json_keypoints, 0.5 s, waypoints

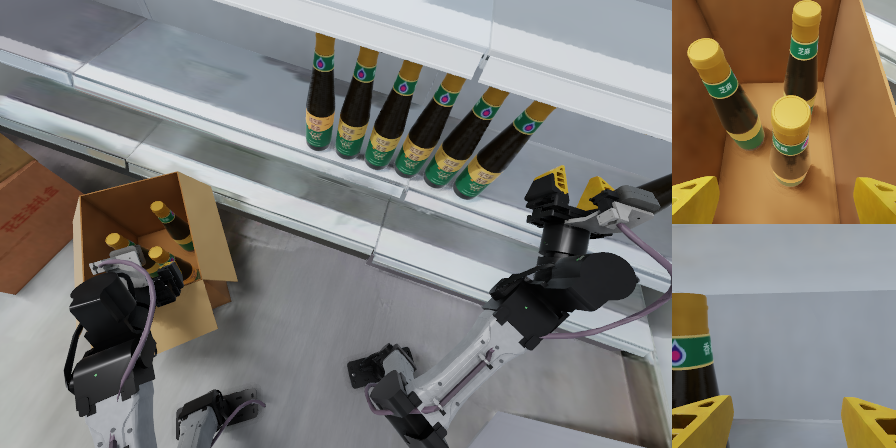R 225 -482 598, 81 -47 33, -50 -87 -1, 54. L 309 286 302, 79 15 -59, 18 -98 0, 67. Camera 65 -6 905, 43 -20 -88, -23 -97 11
{"right": {"points": [127.8, -425.3, 557.7, 244.1, -450.1, 598.2, 206.9, -514.4, 597.6]}, "left": {"points": [214.0, 268.6, 373.4, 316.7, 243.6, 301.9, 301.2, 328.8, 302.3]}}

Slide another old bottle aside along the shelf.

{"right": {"points": [181.4, -350.9, 554.1, 297.3, -378.3, 594.1, 258.4, -442.0, 593.6]}, "left": {"points": [214.0, 268.7, 373.4, 316.6, 243.6, 302.0, 301.3, 328.5, 302.3]}}
